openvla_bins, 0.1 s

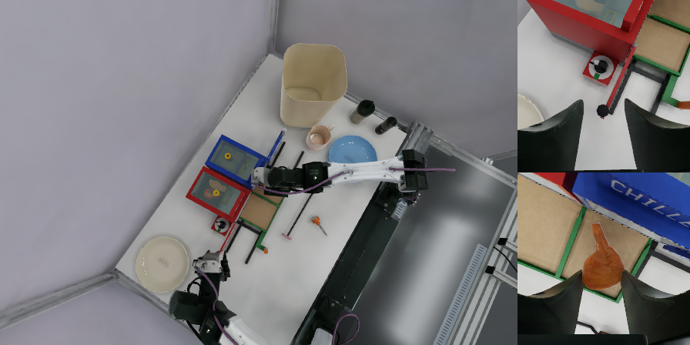R 57 48 903, -56 12 82, 4 -98 18, 44. L -141 267 798, 2 -76 65, 100 2 0, 50. Camera 986, 0 -18 -98

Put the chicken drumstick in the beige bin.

137 122 113 128 127 131 0 128 128 128 128 128 128 147
